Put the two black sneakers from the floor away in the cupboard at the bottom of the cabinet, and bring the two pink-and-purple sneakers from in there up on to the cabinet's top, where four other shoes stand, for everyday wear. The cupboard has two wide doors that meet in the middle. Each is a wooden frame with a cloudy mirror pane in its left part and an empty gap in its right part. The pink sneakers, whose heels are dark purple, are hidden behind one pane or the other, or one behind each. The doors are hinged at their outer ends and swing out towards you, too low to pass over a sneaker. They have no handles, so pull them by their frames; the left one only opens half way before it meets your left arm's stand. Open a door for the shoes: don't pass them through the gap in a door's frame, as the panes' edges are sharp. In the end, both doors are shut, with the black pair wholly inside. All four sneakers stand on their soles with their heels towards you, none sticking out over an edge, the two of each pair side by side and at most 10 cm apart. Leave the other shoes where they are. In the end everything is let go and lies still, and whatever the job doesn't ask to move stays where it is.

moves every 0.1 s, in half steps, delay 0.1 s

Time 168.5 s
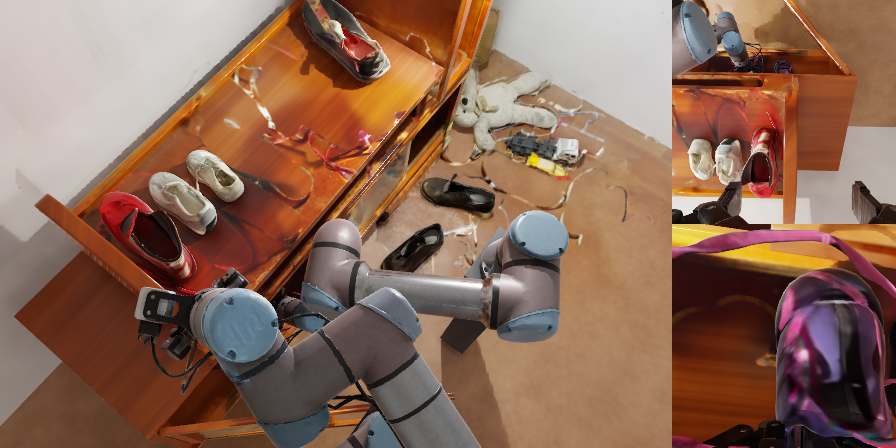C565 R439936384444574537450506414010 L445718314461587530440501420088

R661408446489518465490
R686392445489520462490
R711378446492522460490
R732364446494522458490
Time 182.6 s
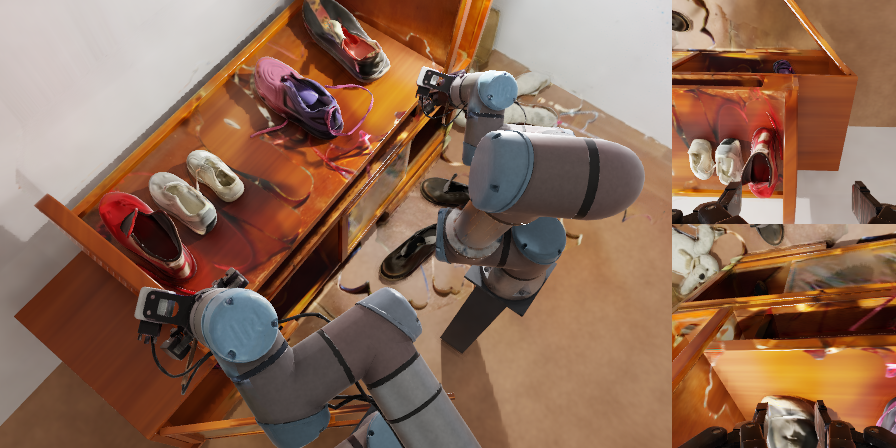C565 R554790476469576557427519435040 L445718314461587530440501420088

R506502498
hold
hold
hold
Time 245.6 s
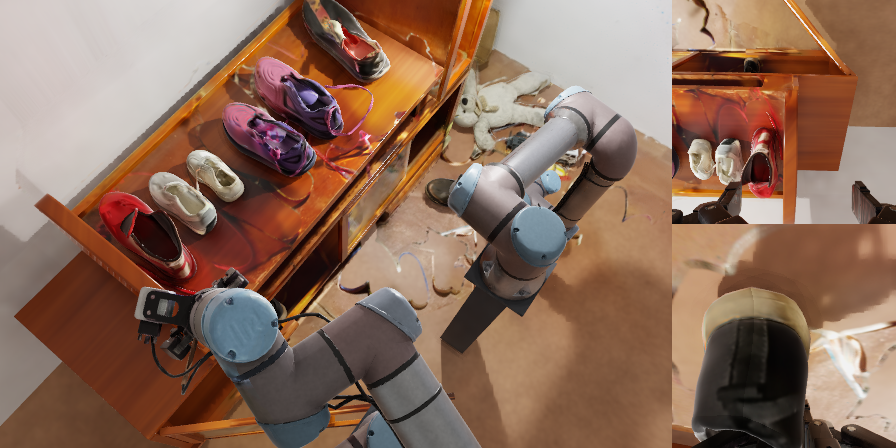C565 R625965488446583516473502404015 L445718314461587530440501420088

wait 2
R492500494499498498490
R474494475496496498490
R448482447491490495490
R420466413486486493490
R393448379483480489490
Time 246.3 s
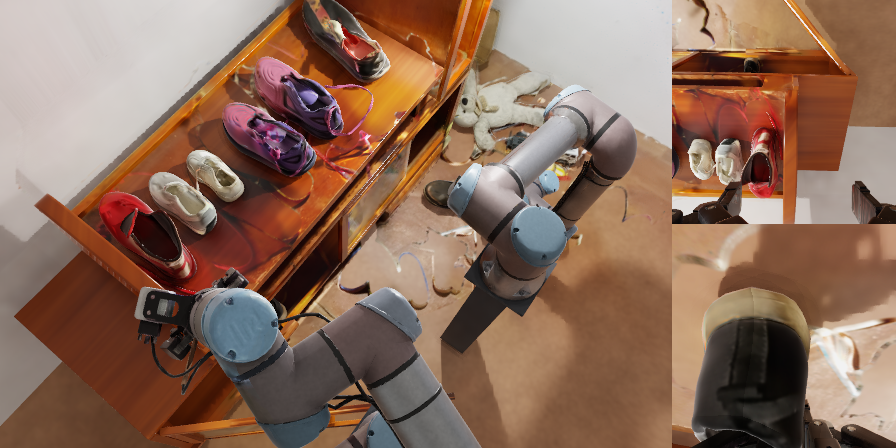C565 R622965485447584514475501403015 L445718314461587530440501420088

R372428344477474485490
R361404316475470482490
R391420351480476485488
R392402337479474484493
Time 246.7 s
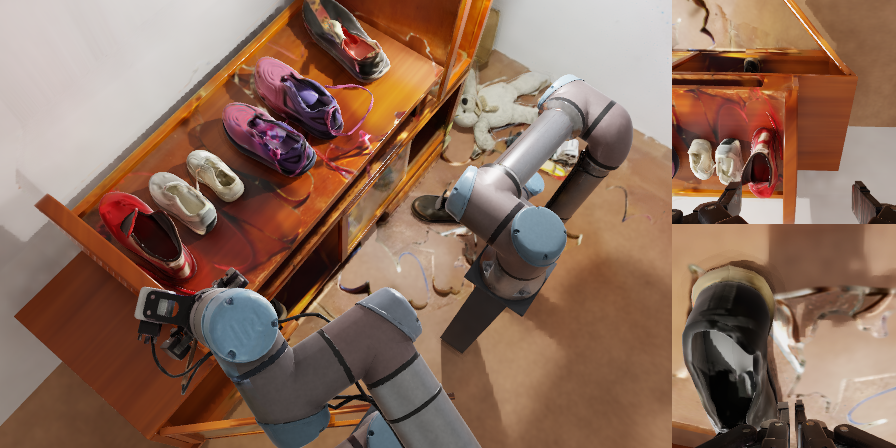C565 R608957468451587502485493401004 L445718314461587530440501420088

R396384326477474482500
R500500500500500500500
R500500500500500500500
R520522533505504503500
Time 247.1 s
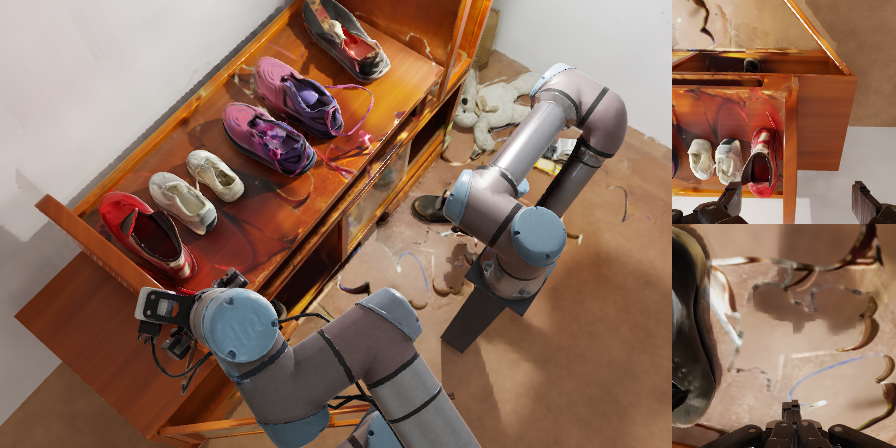C565 R598948453456589492492487401000 L445718314461587530440501420088

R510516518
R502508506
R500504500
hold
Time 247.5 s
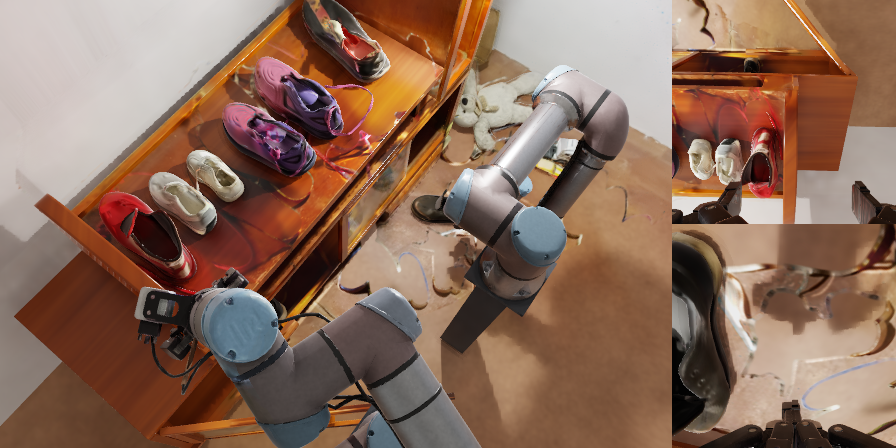C565 R600950456455589494491489401000 L445718314461587530440501420088

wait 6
R512506514501500502500
R543524542506496508500
R587540579514492514500
R627552608521488519500
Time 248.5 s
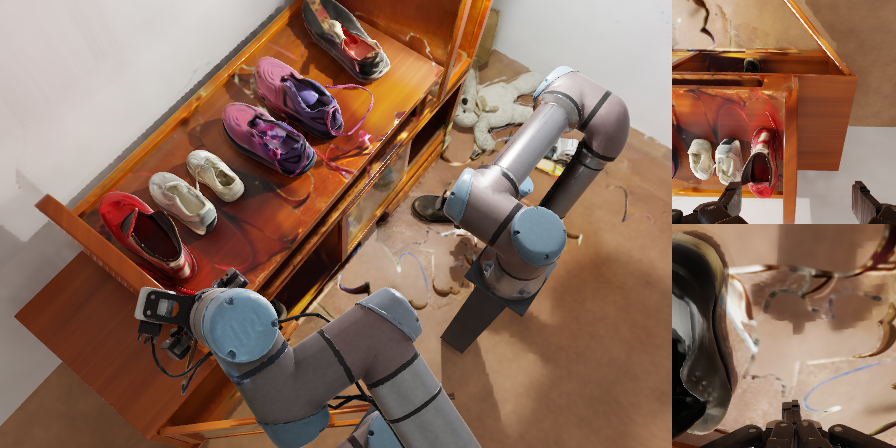C565 R602951458454588495492490401000 L445718314461587530440501420088

R650550620525488523500
R639538603524490519500
R603524573517492514500
R566512544512496508500
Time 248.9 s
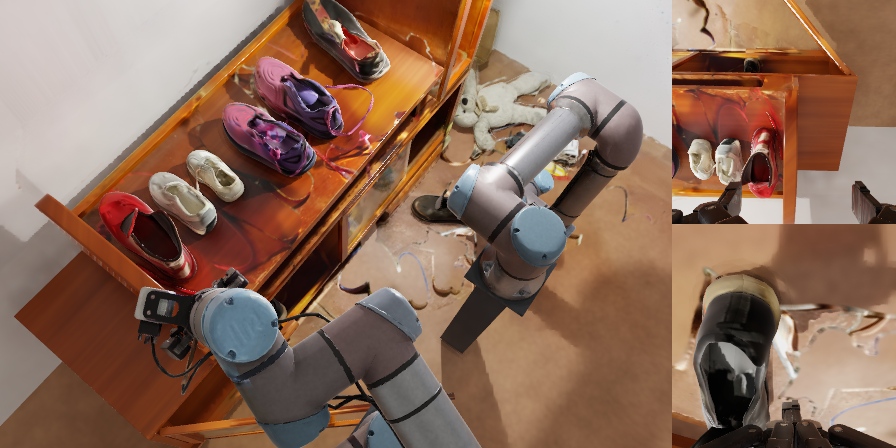C565 R617957471446584500497498400000 L445718314461587530440501420088

R535506523505498503500
R517504511
R508502506
R503502503
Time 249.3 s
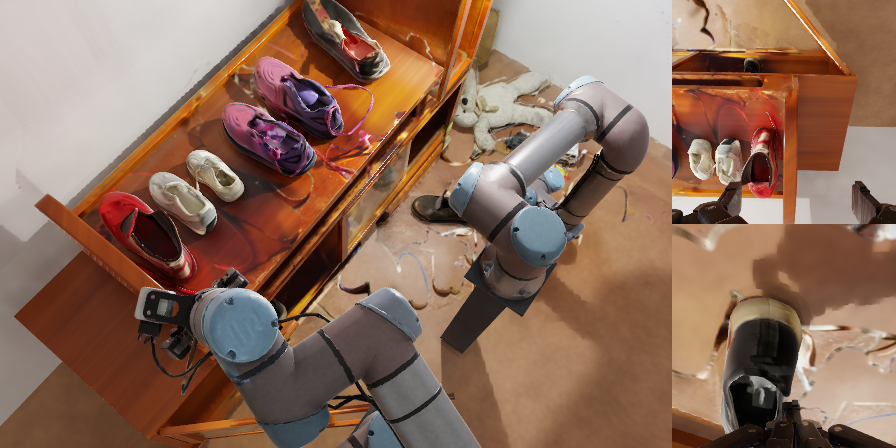C565 R623958475444583502498502400000 L445718314461587530440501420088

hold
hold
hold
hold
R500498500500500500540
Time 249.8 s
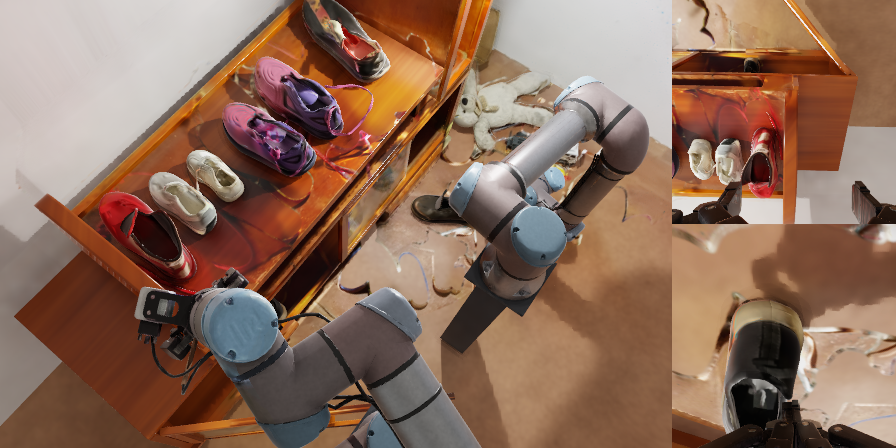C565 R623958475444583502498502400000 L445718314461587530440501420088

R500498500500500500540
R500498500500500500540
R500498500500500500540
R500500500500500500533
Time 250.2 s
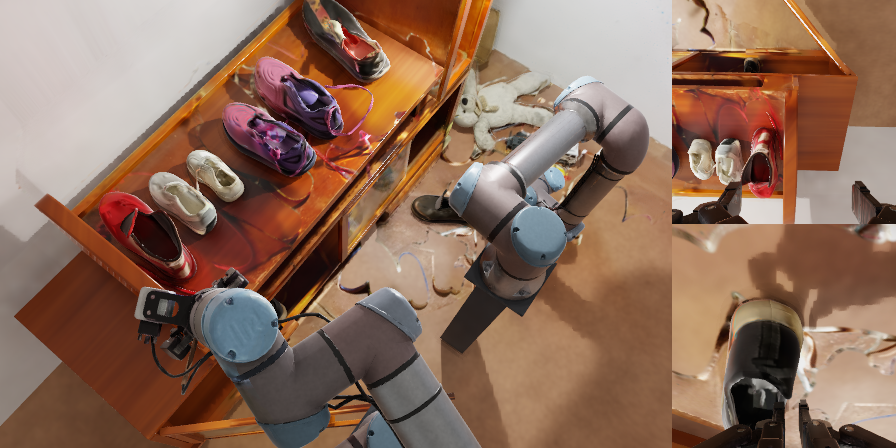C565 R623958475444583502498502400021 L445718314461587530440501420088

R501500502500500500517
R501500502500500500506
R501500502500500500506
hold
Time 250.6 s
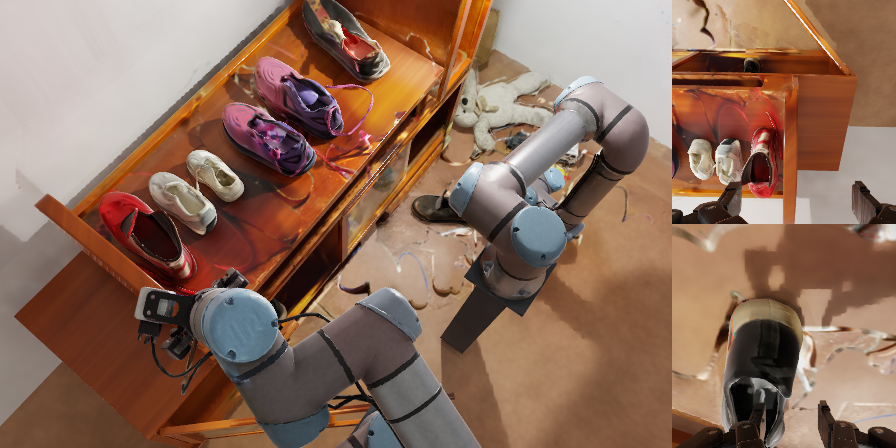C565 R623958475444583502498502400046 L445718314461587530440501420088

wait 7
R492508499500502500500
R486518499498506501500
R477528498498510501500
R471536496497512500500
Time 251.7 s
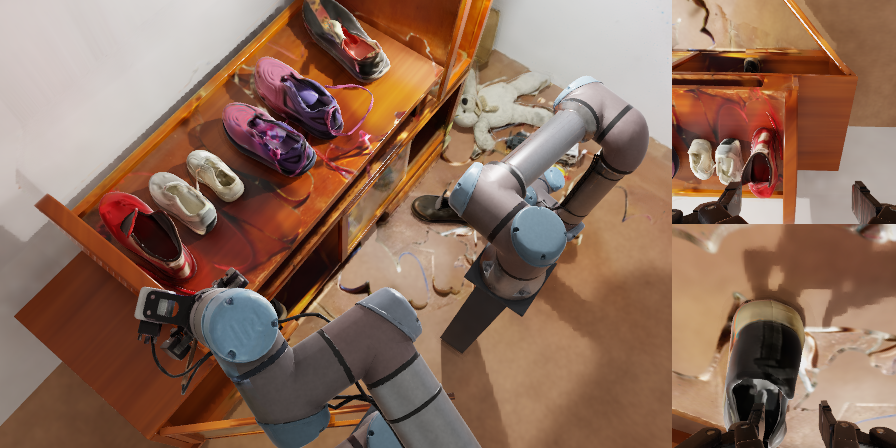C565 R623959475444583503497502400046 L445718314461587530440501420088

R469536494497512500500
R471540496497510500500
R472542498498506501500
R475544498
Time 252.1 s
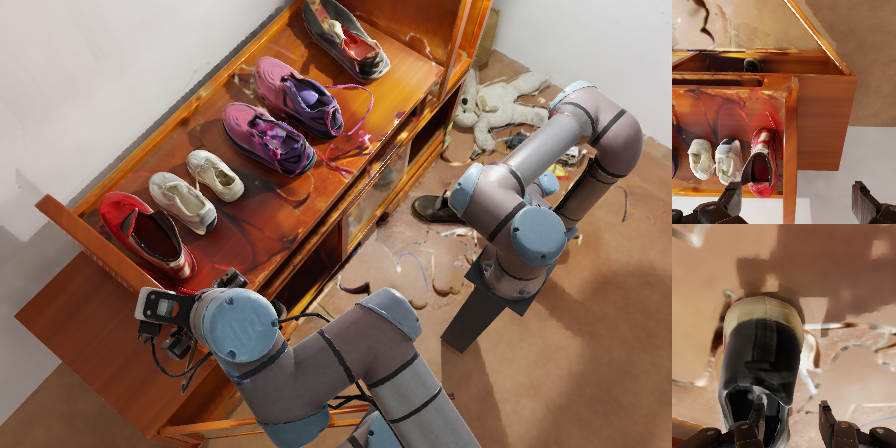C565 R620963475444583505493501400046 L445718314461587530440501420088

R475546498
R475546498
R475546498
R475546498
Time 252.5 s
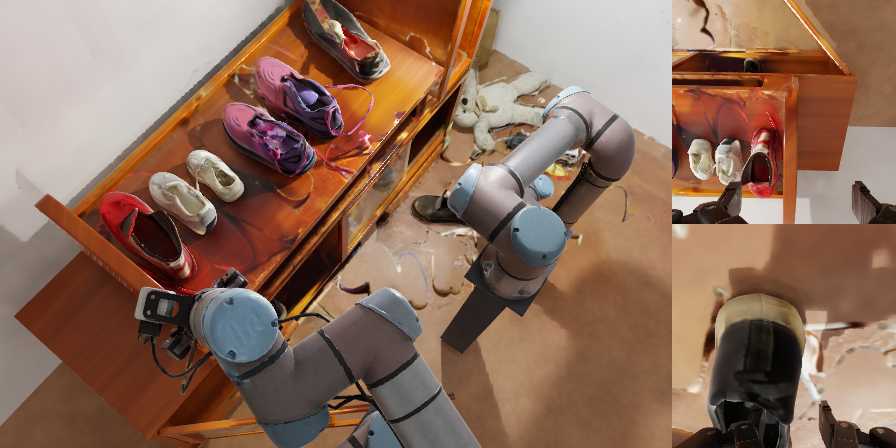C565 R617968475444583505492500400046 L445718314461587530440501420088

R477544498
R482534497
R487524497500500500460
R491516495499500498460
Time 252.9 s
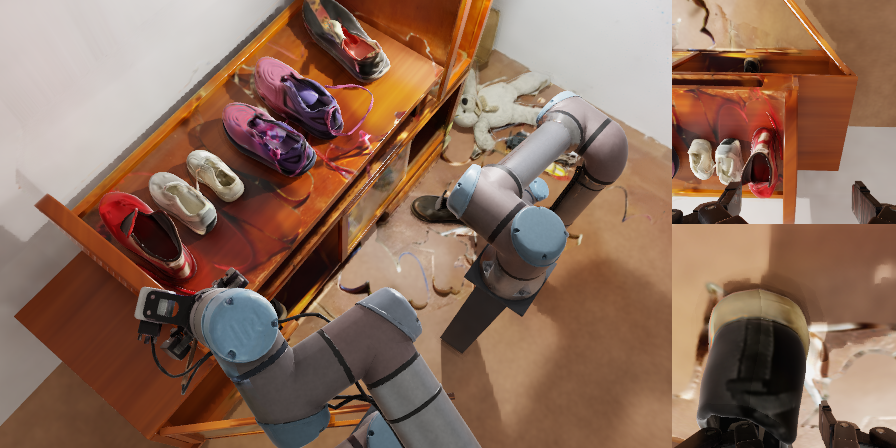C565 R615972476444583506491501400046 L445718314461587530440501420088

R500500500500500500460
hold
R498502494498500501467
R501504502500500500483
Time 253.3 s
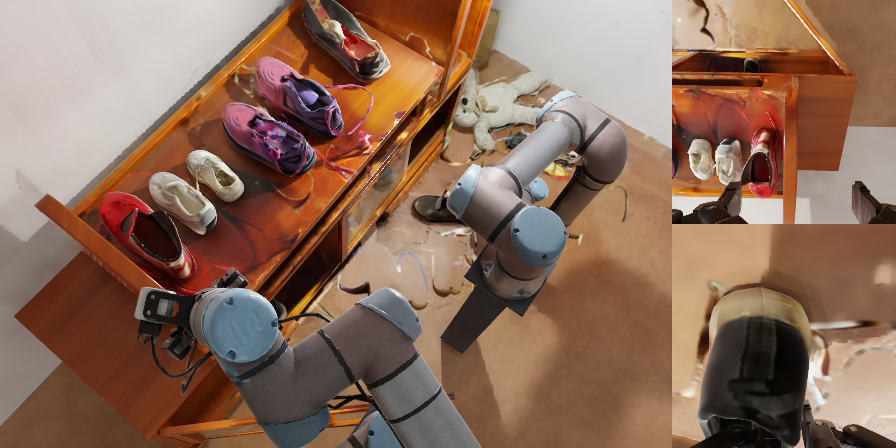C565 R615972476444583506491501400015 L445718314461587530440501420088

R501504502500500500487
R500502500500500500488
R499502498500500500488
R497502497
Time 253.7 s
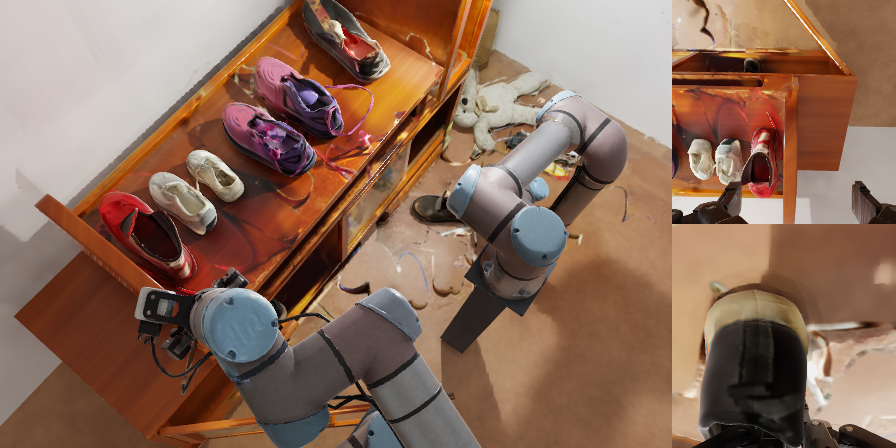C565 R615972477444583506491501400013 L445718314461587530440501420088

R497502497
R500490497
R502478496500500503490
R505468496
R509458495
R509454495501500504490
R509452495
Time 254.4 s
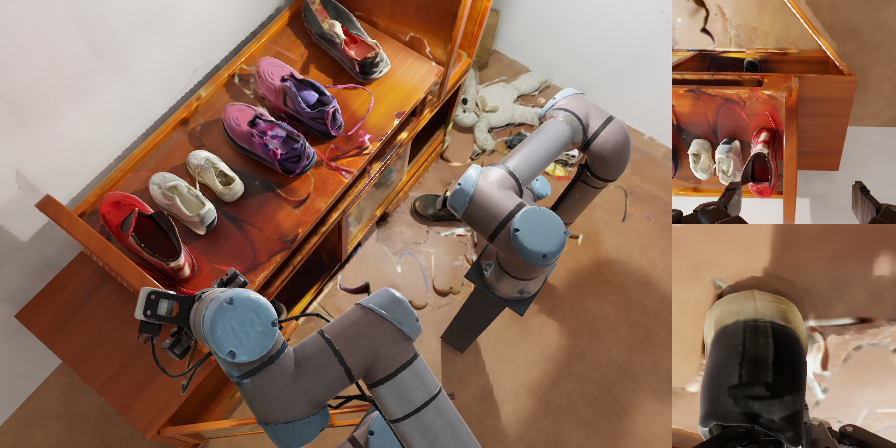C565 R615969476443582506491501400013 L445718314461587530440501420088

R509454495501500504490
R506466498
R503476497
R502486499
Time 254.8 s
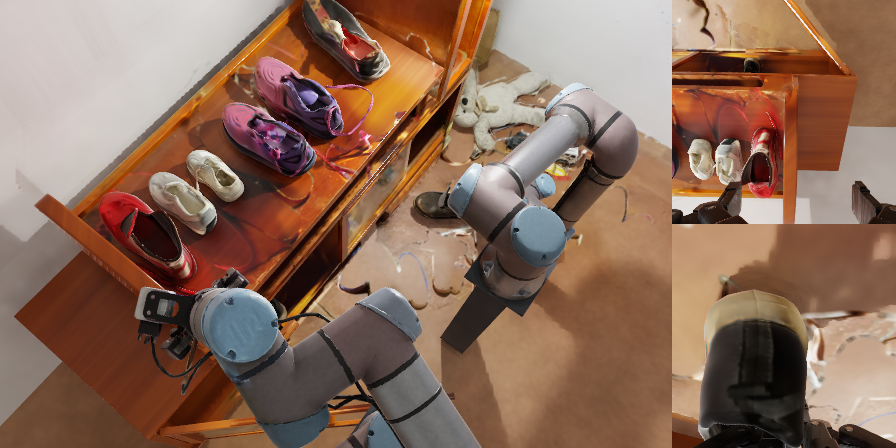C565 R617963476442581506491501400013 L445718314461587530440501420088

R502492499
hold
hold
hold
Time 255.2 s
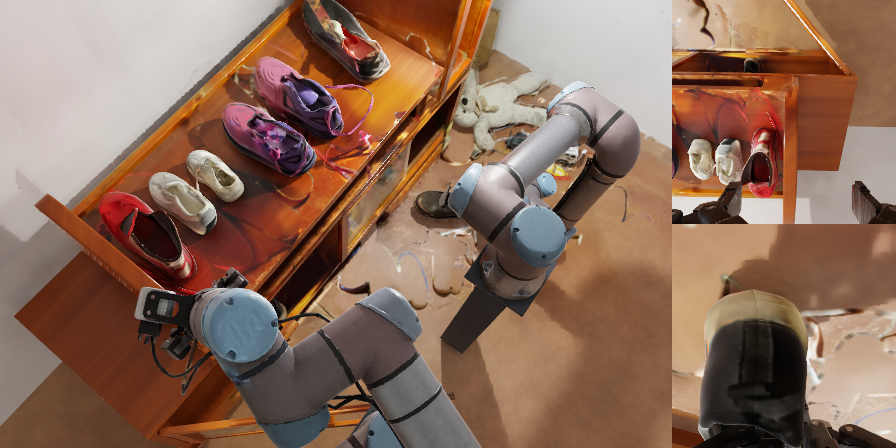C565 R617962476442581506491501400013 L445718314461587530440501420088

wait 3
R491498489500498500490
R470492465497490497490
R441478424492478491490
R411456379490466485490
R387432334486454478490
R377404298484444474490
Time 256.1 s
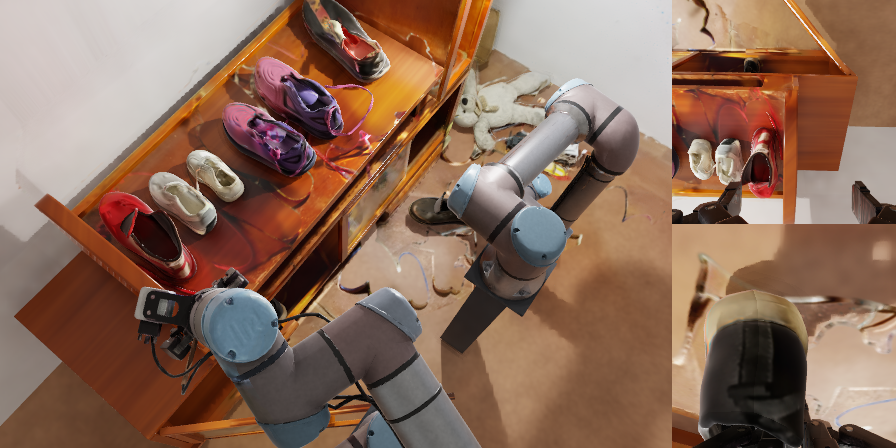C565 R611959468444583500499499400013 L445718314461587530440501420088

R404416335486454478490
R411396319485450476490
R421376313485448476490
R429356301484444474490
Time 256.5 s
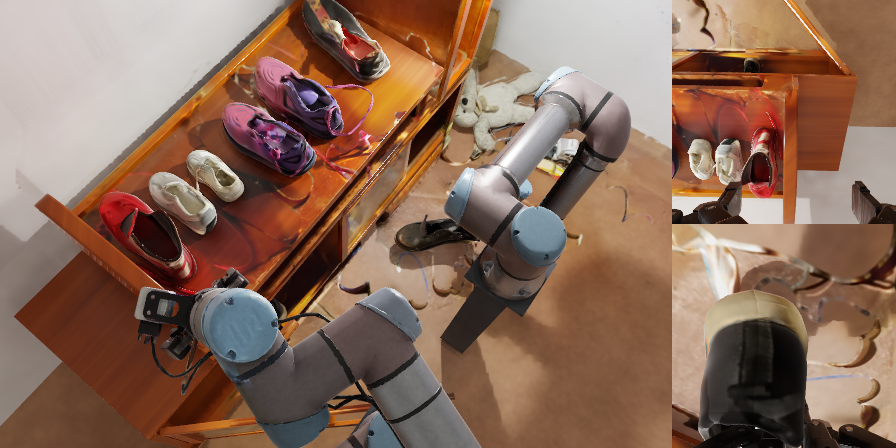C565 R598949446454587484519492402013 L445718314461587530440501420088

R447380343488456479490
R460378353489458481490
R471388375491462484490
R480406399491470486490
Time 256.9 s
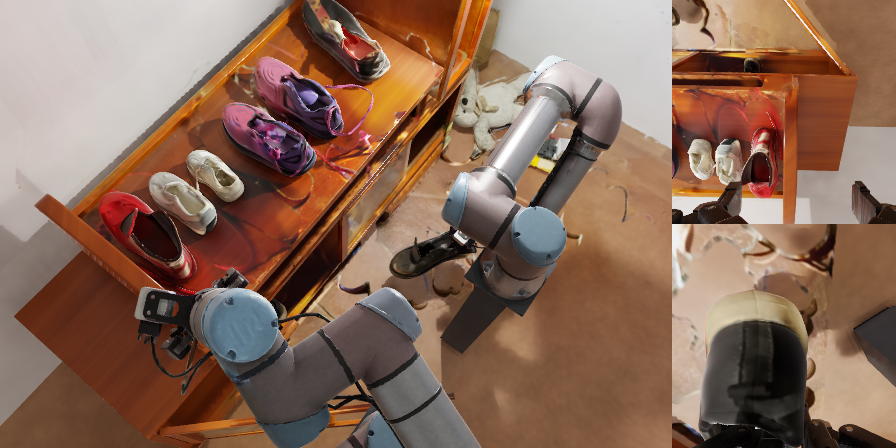C565 R590934425467590471537484409013 L445718314461587530440501420088

R488432429495478491490
R494458458495486494490
R498478478497492497490
R499490490
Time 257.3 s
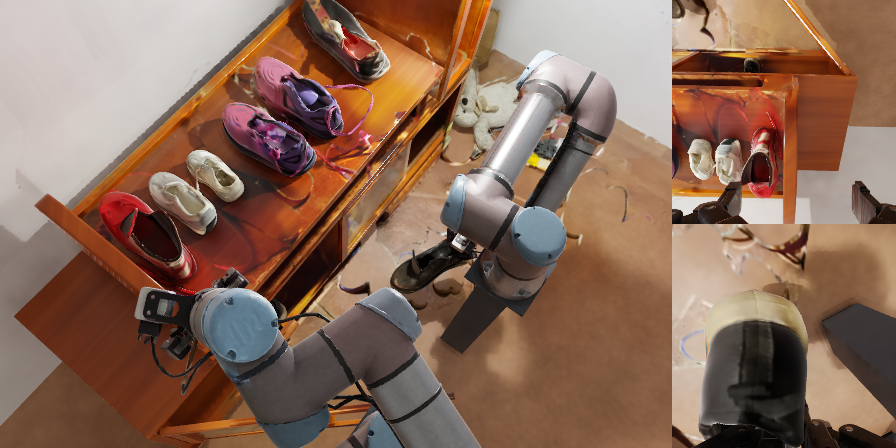C565 R588924416474590465546480413013 L445718314461587530440501420088

R500496494
hold
hold
hold
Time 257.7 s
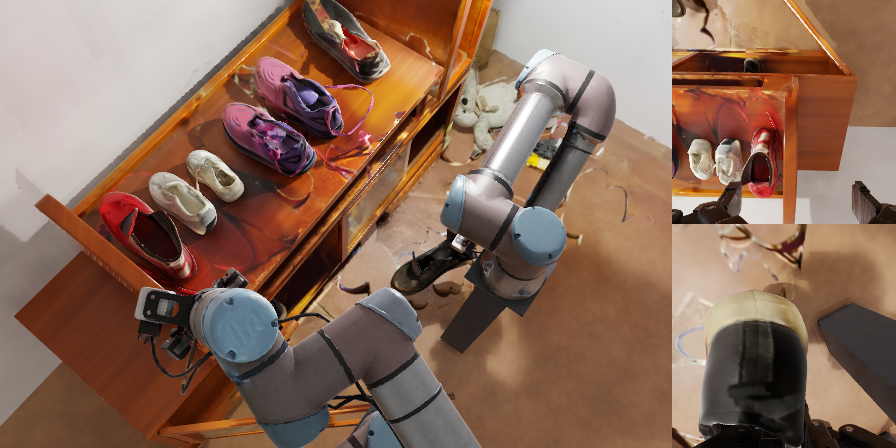C565 R588923415475590464547479414013 L445718314461587530440501420088

hold
R497500503
R488500505502500496490
R475496508502500493490
R458494512505500491490
R441490513507500486490
R421484514510500484490
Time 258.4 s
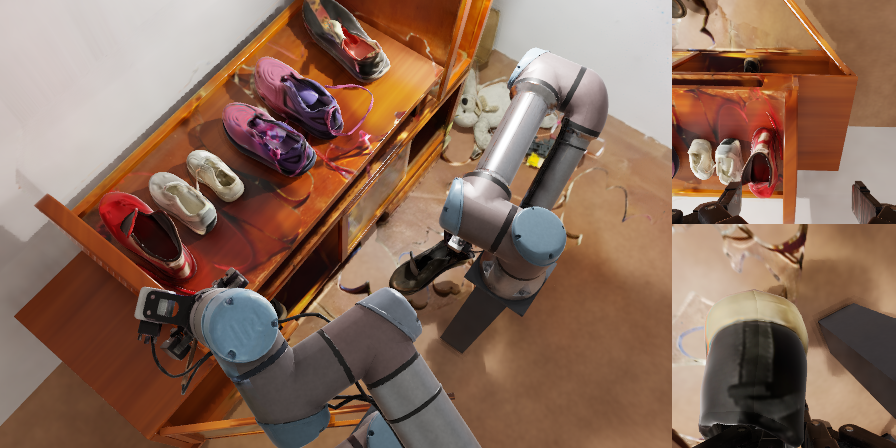C565 R586923415477591465547479414013 L445718314461587530440501420088

R401480510514500483490
R380476504517502483490
R363470492518502485490
R347466477521502488490
